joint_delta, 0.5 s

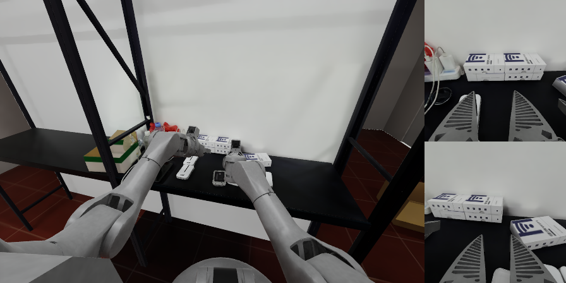R joints -63 11 -20 -83 14 -41 -35, 511 -49 65, 88 -7 -47, -8 -100 0, 53. L joints 50 10 17 -81 -22 55 5, 557 122 85, 81 -19 -56, -22 -97 0, 77. Base. Camera -241 27 557, 89 4 -46, 5 -100 -1

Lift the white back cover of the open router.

R500500500500500500500499 L500500500500500500500501 B487518475
